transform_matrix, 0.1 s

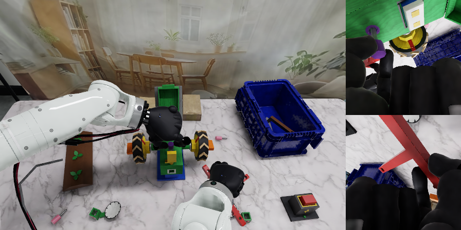R 366 -141 115, 26 15 -95, -66 75 -6, 13, tips -9 -147 192, -1 -158 184, -30 -137 94, -13 -136 82, 2 -128 80. L 451 -8 189, -16 -5 -99, 30 -95 0, 15, tips -27 155 182, -18 166 176, -29 139 86, -18 136 76, 1 130 70. Camera 86 -10 715, 68 0 -73, -1 -100 0
right matrix: -0.701 -0.663 0.263 0.366 -0.649 0.746 0.152 -0.141 -0.297 -0.065 -0.953 0.115; gripper: 0.013; thumb: -0.009 -0.147 0.192; index: -0.001 -0.158 0.184; middle: -0.030 -0.137 0.094; ring: -0.013 -0.136 0.082; little: 0.002 -0.128 0.080
left matrix: 0.940 0.301 -0.158 0.451 0.297 -0.954 -0.051 -0.008 -0.166 0.001 -0.986 0.189; gripper: 0.015; thumb: -0.027 0.155 0.182; index: -0.018 0.166 0.176; middle: -0.029 0.139 0.086; ring: -0.018 0.136 0.076; little: 0.001 0.130 0.070

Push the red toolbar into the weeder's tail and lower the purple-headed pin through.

right matrix: -0.638 -0.719 0.276 0.350 -0.697 0.691 0.190 -0.117 -0.327 -0.071 -0.942 0.120; gripper: 0.003
left matrix: 0.940 0.301 -0.158 0.451 0.296 -0.954 -0.050 -0.008 -0.166 0.000 -0.986 0.188; gripper: 0.007; index: -0.018 0.166 0.177
